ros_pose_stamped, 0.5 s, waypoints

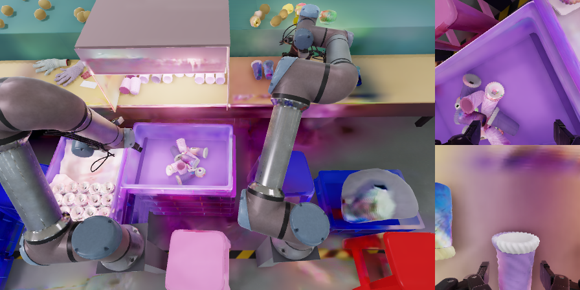R 824 -476 42, 0 0 -100, 3 100 0, 65. L 462 340 -71, 2 -40 -92, 51 79 -33, 88. Camera -150 -45 937, 51 -1 -86, -6 -100 -2
right_pose: {position: {x: 0.8245, y: -0.4758, z: 0.0421}, orientation: {x: 0.016, y: 1.000, z: -0.002, w: 0.001}}
right_gripper: {position: 0.0655}
left_pose: {position: {x: 0.4619, y: 0.3402, z: -0.0712}, orientation: {x: 0.257, y: 0.945, z: -0.193, w: 0.062}}
left_gripper: {position: 0.0876}

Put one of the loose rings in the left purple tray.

right_pose: {position: {x: 0.7997, y: -0.4563, z: 0.1212}, orientation: {x: 0.016, y: 1.000, z: -0.002, w: 0.000}}
right_gripper: {position: 0.0684}
left_pose: {position: {x: 0.4319, y: 0.2184, z: -0.1640}, orientation: {x: 0.582, y: 0.813, z: -0.007, w: 0.008}}
